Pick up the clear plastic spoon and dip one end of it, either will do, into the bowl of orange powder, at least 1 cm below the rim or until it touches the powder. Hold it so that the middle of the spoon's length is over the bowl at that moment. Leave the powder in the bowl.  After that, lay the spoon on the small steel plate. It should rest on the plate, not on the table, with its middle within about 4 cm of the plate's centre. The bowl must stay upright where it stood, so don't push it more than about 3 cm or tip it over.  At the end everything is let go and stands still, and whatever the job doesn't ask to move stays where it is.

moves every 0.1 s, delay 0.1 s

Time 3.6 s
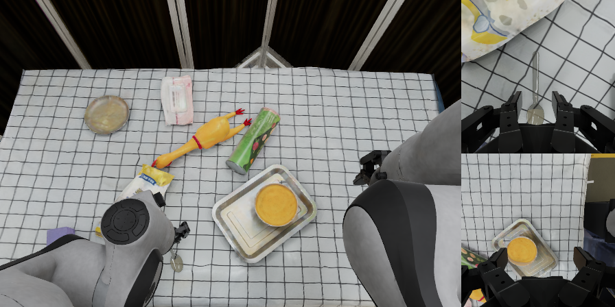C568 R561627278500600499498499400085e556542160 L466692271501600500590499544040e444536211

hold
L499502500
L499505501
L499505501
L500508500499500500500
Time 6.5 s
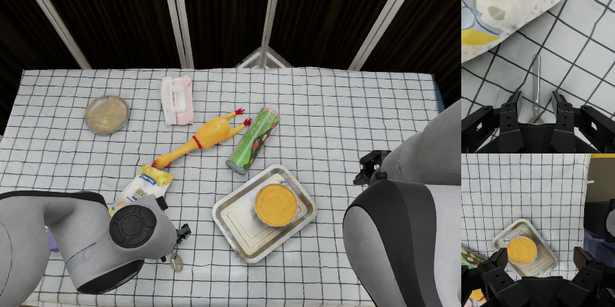C568 R561627278500600499498499400085e556542160 L465701271500600501590499544040e432541230

L498496498
L497496498
L496496498500501501468
L495496499501501501468
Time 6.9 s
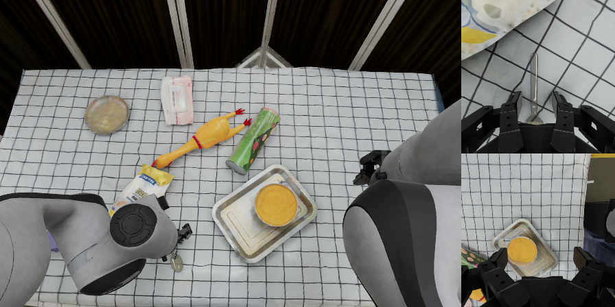C568 R561627278500600499498499400085e556542160 L466701271501600500590499544038e432541230

L495496499501501501472
L496497500501500501481
L498497500501500501489
L498498500
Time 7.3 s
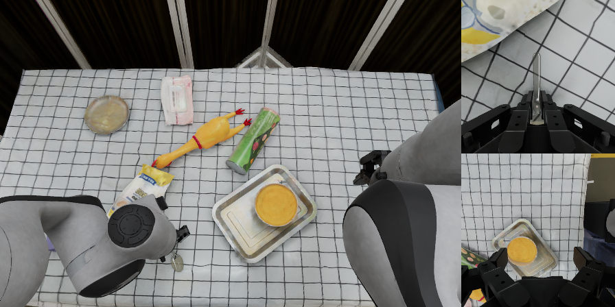C568 R561627278500600499498499400085e556542160 L465700271501600501590499544010e432541229

L498498499
L499498499
hold
Le497500500
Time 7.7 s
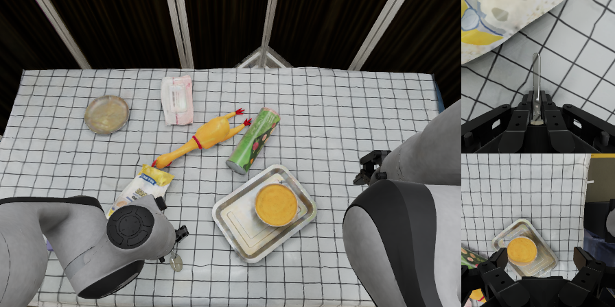C568 R561627278500600499498499400085e556542160 L465700271500600501590499544009e433540228

Le497501502
hold
L498501501
L498502501
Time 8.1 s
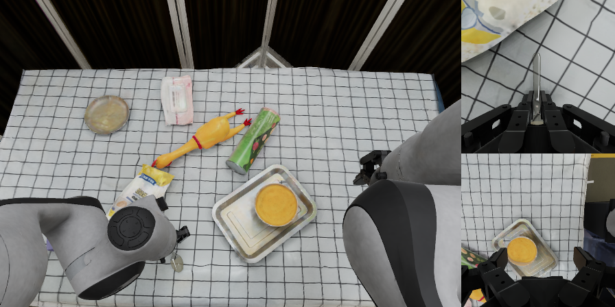C568 R561627278500600499498499400085e556542160 L465699271501600502590499543009e433540227

L499502500
hold
hold
hold
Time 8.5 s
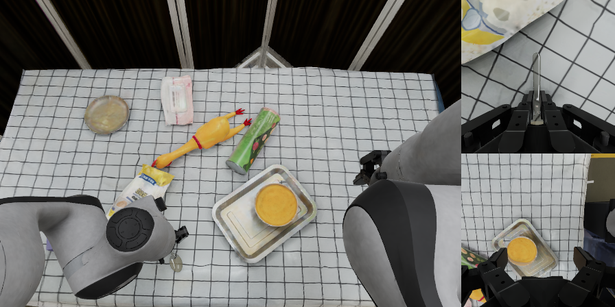C568 R561627278500600499498499400085e556542160 L465699271500600502590499544009e432540228

hold
hold
L501502501
L501501502
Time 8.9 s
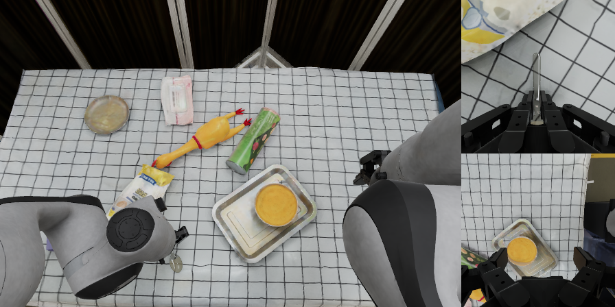C568 R561627278500600499498499400085e556542160 L465700270500600502590499544009e432540228

L501501502
L501500502
hold
hold
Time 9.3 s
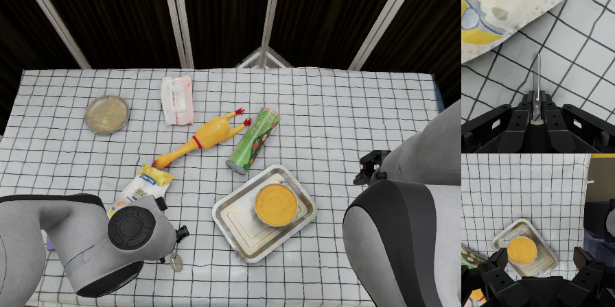C568 R561627278500600499498499400085e556542160 L465700271500600502590499544009e432540228

hold
hold
L499489500
L499479500
L500459500
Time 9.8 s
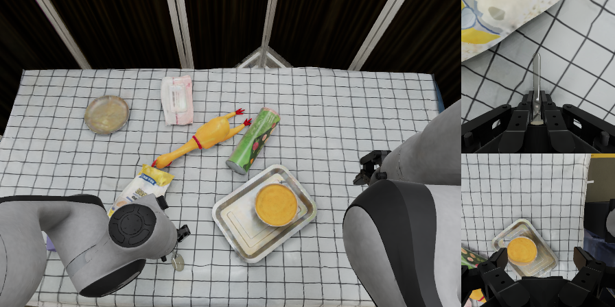C568 R561627278500600499498499400085e556542160 L467699271502600500589498545009e433540227

L496442499501502502500e575485372
L506426500497503501500e574490362
L521410503493503498500e566494363
L551405511489504493500e550496394
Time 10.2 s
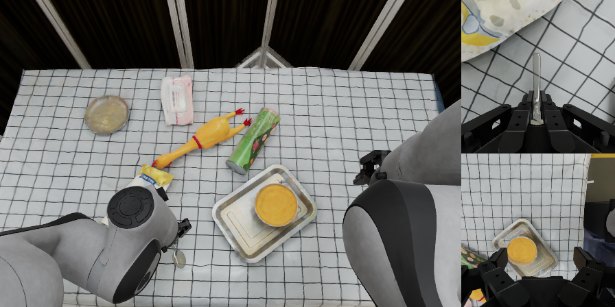C568 R561627278500600499498499400085e556542160 L466693272501600494588502547009e440537216

L579405521488504488500e529498434
L592422528488504488500
L588448529488503489500
L583474528485500489500
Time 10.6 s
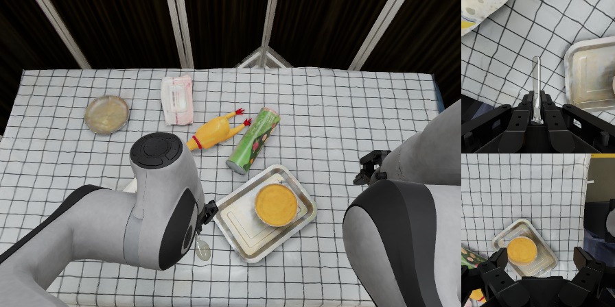C568 R561627278500600499498499400085e556542160 L487669276507598481590502543009e449536200

L581491529482499489500
L583500531478498488500
L587505533476497487500
L581521528477497488500
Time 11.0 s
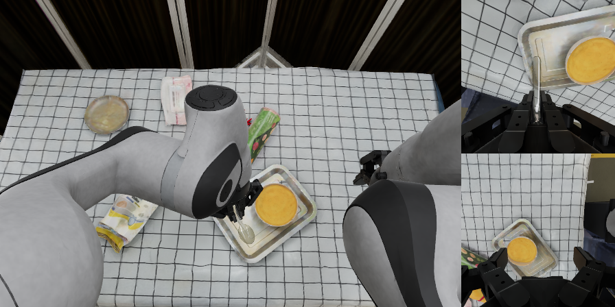C568 R561627278500600499498499400085e556542160 L510661284514594469591500541009e442539221

L574538522479498490500e496567610
L556553514484499495500e510563585
L542559509490499499500
L527552506495500501500
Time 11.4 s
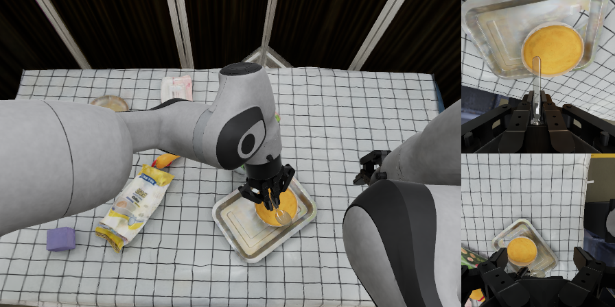C568 R561627278500600499498499400085e556542160 L530669289525584453590498543009e437553249

L519543507
L512530508
L509522508504499502500
L507514508504499502500
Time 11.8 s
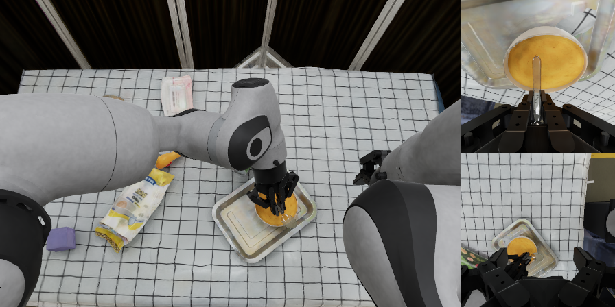C568 R561627278500600499498499400085e556542160 L534681289525581447590500543009e440563259

L506509507505499502500
L505507506505499502500
L505506506505500502500
L504506505504500503500
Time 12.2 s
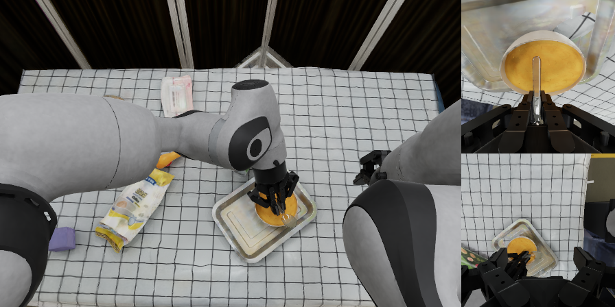C568 R561627278500600499498499400085e556542160 L534682289526581447590500543009e440565260

L504506505504500503500
L504505504504500502500
L503504502
L500502501
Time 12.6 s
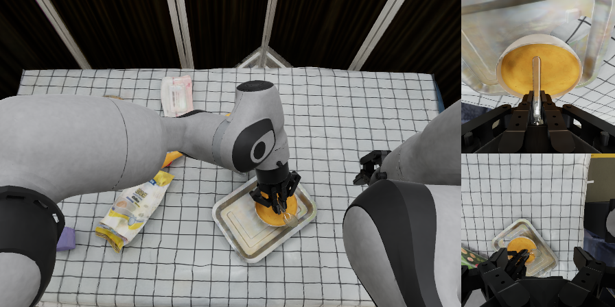C568 R561627278500600499498499400085e556542160 L536684290524583450590500543009e442565260

L498500501
L497499501
L498499501
L498498500
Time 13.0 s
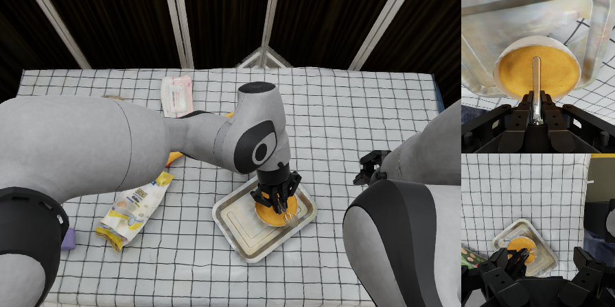C568 R561627278500600499498499400085e556542160 L536684291524584451590500543009e442565260

L499498499
L499498499
L499498499
L499498499
L499499499
L499499498
L499500498
L499500498
L499500498
L499500498
L499500498
L499500498
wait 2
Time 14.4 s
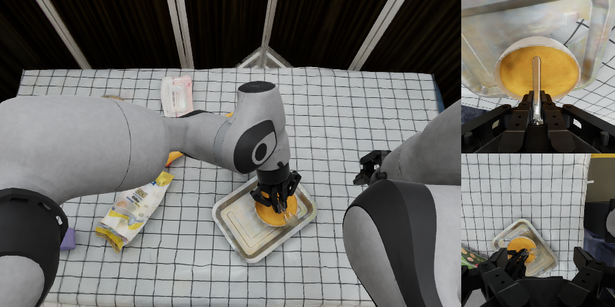C568 R561627278500600499498499400085e556542160 L536684291524584451590500543009e442565260

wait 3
L500499499496500498500
L500500499493500497500
L501500498489500494500
L504500497485500492500
L508501498482500490500
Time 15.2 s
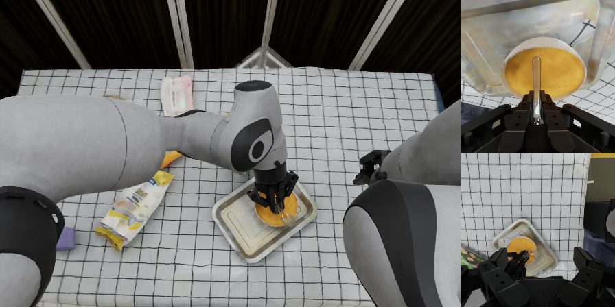C568 R561627278500600499498499400085e556542160 L534684290524582448590501543009e441565260

L511502500481499488500
L513502502483499489500
L513502503486499490500
L513501503490500492500
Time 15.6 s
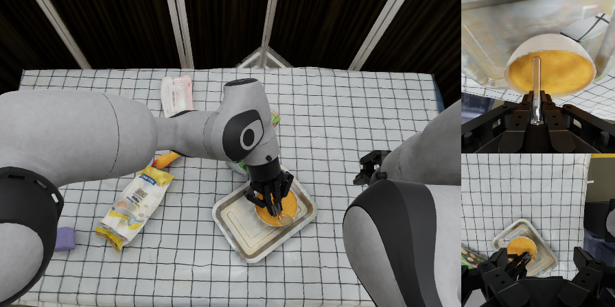C568 R561627278500600499498499400085e556542160 L533684289529573438590502544009e438570264

L513499502493500494500
L513498502494500495500
L511497502495500496500
L510497502495500496500
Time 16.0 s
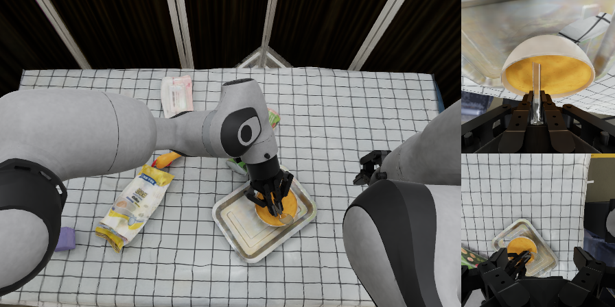C568 R561627278500600499498499400085e556542160 L534685289531570435590501544009e437573266

L508499503496500497500
L506501502497500497500
L504502501
L503502500
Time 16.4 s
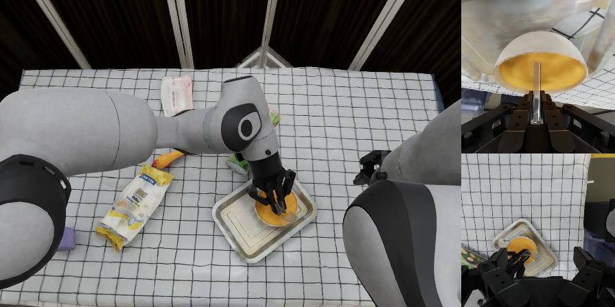C568 R561627278500600499498499400085e556542160 L536684290533566433590500544009e437575268

hold
hold
hold
hold
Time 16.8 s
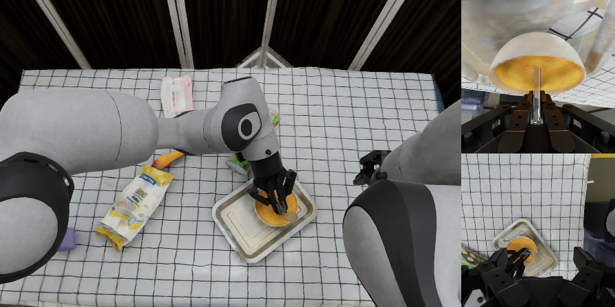C568 R561627278500600499498499400085e556542160 L536685290534565432590499544009e437577269

L498499499
L498500499
L498500500
L497500500
L497500500
L497500500
L497500500
L497500500
L497500499
L497501499
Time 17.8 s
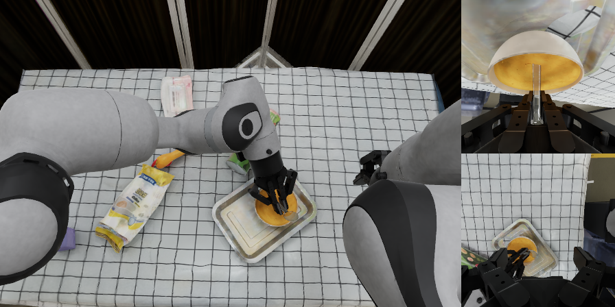C568 R561627278500600499498499400085e556542160 L537684290534566432590499544009e438577268

L498501498
L498502498
L499501498
hold
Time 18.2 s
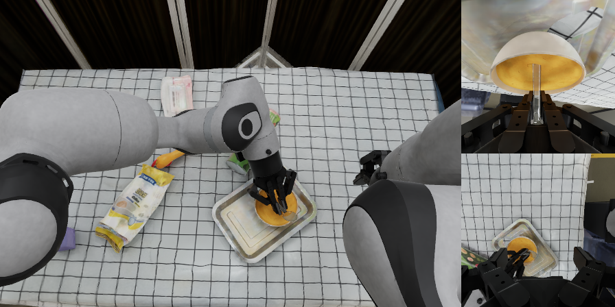C568 R561627278500600499498499400085e556542160 L536684290533566432590500544009e438576268

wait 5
L502493499
L502485498
L502467496
L502451493
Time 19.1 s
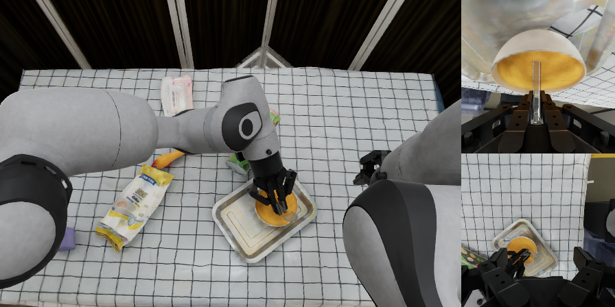C568 R561627278500600499498499400085e556542160 L536683290533566433590500544009e438574267

L484442502504500502500
L465440512508500505500
L442458526511499507500
L427476535512498508500
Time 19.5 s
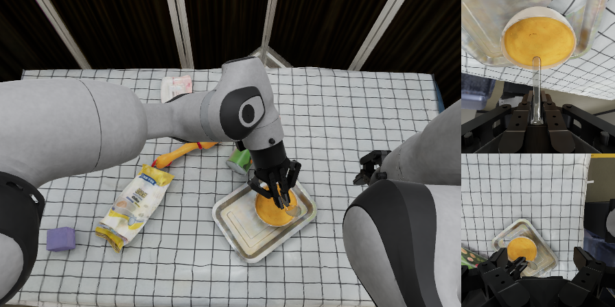C568 R561627278500600499498499400085e556542160 L533668292532570436590499543009e436566261

L420492538513499508500e485469471
L417503540514501508500e488476476
L419506540514502508500
L421506540515503508500
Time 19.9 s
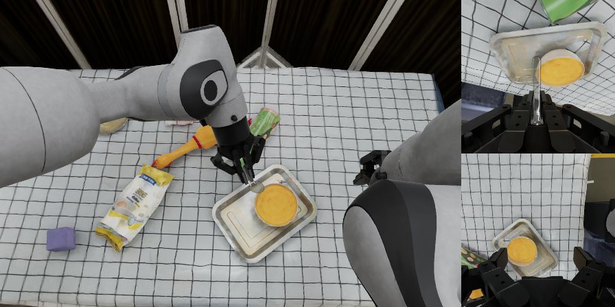C568 R561627278500600499498499400085e556542160 L511664305528580447589500546009e431556253

L423505541515503508500
L424506543516503508500
L425507544517502508500
L426507545517502508500
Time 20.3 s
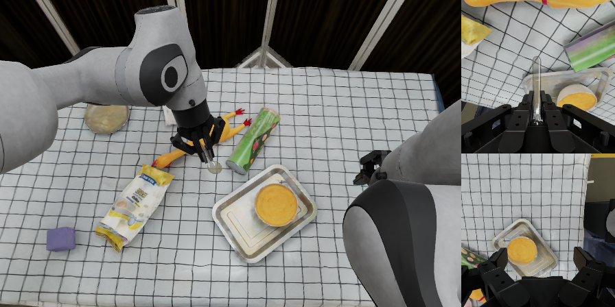C568 R561627278500600499498499400085e556542160 L488664319521589459589501545009e428553248

L426507545516502508500
L426507545516502508500
L426507546516503508500e492499498
L427507547516503507500e492501500
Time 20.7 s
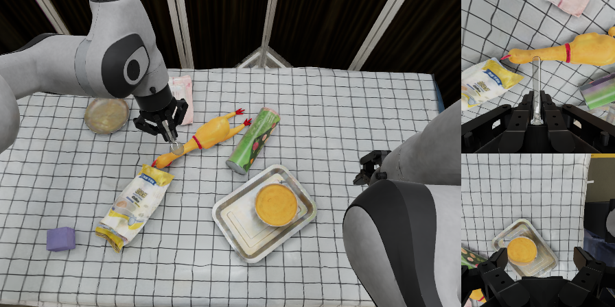C568 R561627278500600499498499400085e556542160 L465665333513595473589501546009e425551246

L427507548516503508500
L428507549516503508500
L430511550516503508500
L431515551516503508500
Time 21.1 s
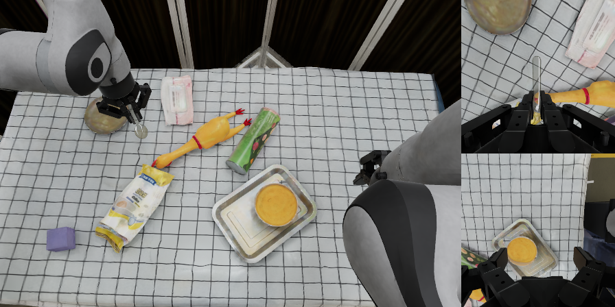C568 R561627278500600499498499400085e556542160 L442665346505599489589500546009e422551246

L434530550515503507500
L437544550514503507500
L449558545509502504500
L459567540505502501500
